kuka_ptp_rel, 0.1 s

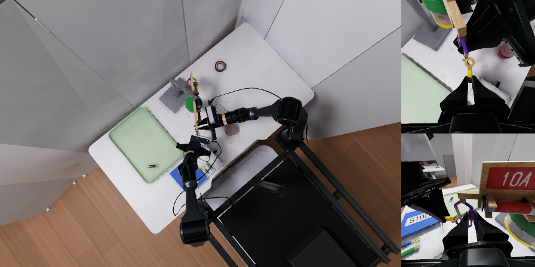R joints 33 110 -46 -36 -49 15, 332 36 160, 44 86 -26, 89 -46 0, 10. L joints -30 88 -44 -33 21 51, 282 84 140, 34 -46 -82, -81 -59 -1, 9. Camera 179 144 1284, 10 -9 -99, -65 -76 0

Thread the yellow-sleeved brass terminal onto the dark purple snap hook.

R: GRIP(0.0)
L: PTP_REL {A1 -0.08, A2 0.26, A3 -0.35, A4 0.19, A5 0.04, A6 -2.88}
L: GRIP(0.0)
